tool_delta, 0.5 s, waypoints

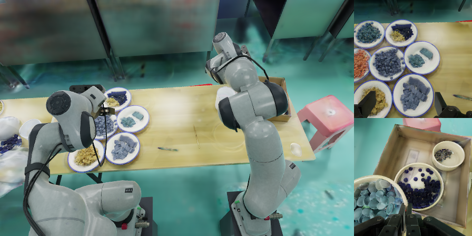R 359 938 905, 51 86 9, 14 2 -99, 5. L -356 762 530, -4 87 50, 100 2 4, 87. Camera 1171, -2 84 55, 100 3 0

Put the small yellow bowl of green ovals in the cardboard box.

R647537656470502550495 L500500500500500500501
